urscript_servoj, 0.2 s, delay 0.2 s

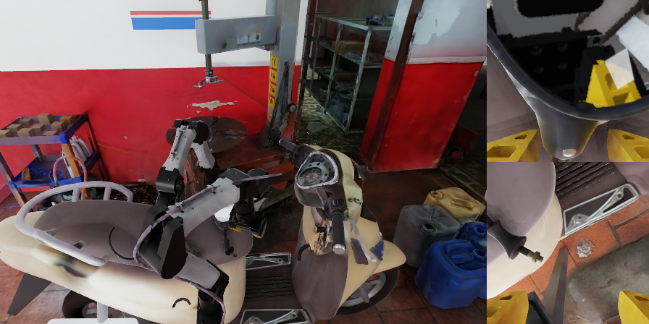R joints 43 60 58 -74 -5 -19, 130 -167 161, 12 23 -97, 89 -46 0, 52. L joints -109 116 84 -61 0 117, -119 -36 36, 2 4 -100, 71 70 4, 38. Camera 57 -787 817, 8 84 -53, 100 -9 0
servoj([0.7525, 1.0417, 1.0046, -1.2882, -0.0825, -0.3245]) # right
rq_move(113) # right
servoj([-1.9070, 2.0166, 1.4725, -1.0717, 0.0060, 2.0348]) # left
rq_move(151) # left

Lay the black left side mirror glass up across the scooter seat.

rq_move(112) # right
servoj([-1.9010, 2.0417, 1.5151, -1.0603, 0.0042, 2.0318]) # left
rq_move(148) # left
